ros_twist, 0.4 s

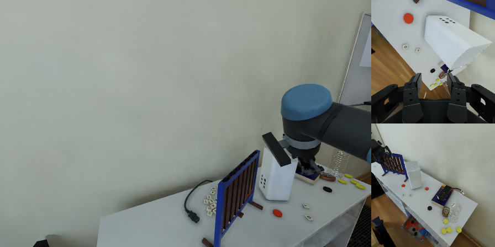R 371 34 253, 26 -62 -74, 86 -20 47, 41. Camera 111 525 503, 90 -34 -28, -36 -93 0

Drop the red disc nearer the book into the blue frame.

twist: {linear: {x: 0.036, y: 0.017, z: -0.204}, angular: {x: -0.43, y: 0.57, z: 1.07}}
gripper: {position: 0.041}
